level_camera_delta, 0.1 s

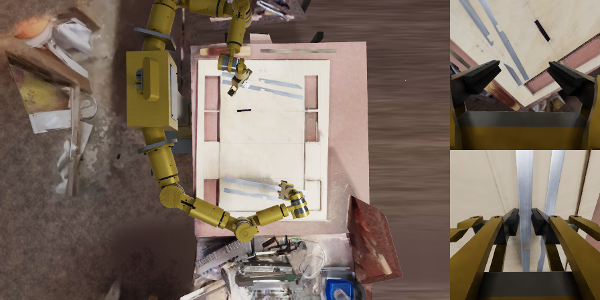R 265 1963 -138, -4 100 1, -17 0 -99, 23. L 46 1859 397, 1 100 -1, -64 0 -77, 90. Camera 2025, -2 100 4, 100 2 0

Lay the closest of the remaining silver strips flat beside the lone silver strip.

R499500498500500500477 L500500500500500500501
